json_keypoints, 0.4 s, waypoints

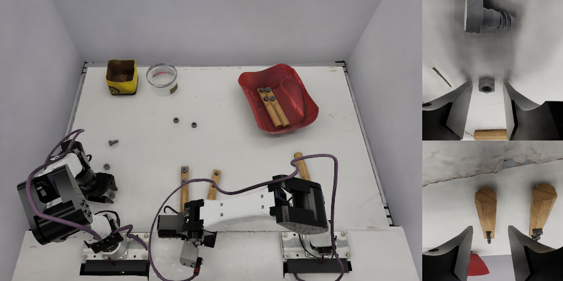R 92 32 56, 24 -5 -97, 22 97 0, 47. L 166 354 14, 0 0 -100, 99 -17 0, 42. Camera -164 18 978, 49 0 -87, -1 -100 0
{"right": {"points": [63.1, 38.0, 172.8, 84.1, -0.8, 56.3, 99.0, 64.4, 56.5]}, "left": {"points": [166.0, 354.5, 134.2, 196.7, 349.2, 14.2, 135.2, 359.7, 14.2]}}

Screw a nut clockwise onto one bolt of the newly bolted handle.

{"right": {"points": [61.1, 37.2, 168.7, 84.0, -3.7, 53.2, 98.8, 62.5, 52.6]}, "left": {"points": [167.1, 354.3, 134.2, 197.1, 349.2, 13.9, 134.9, 359.7, 14.5]}}
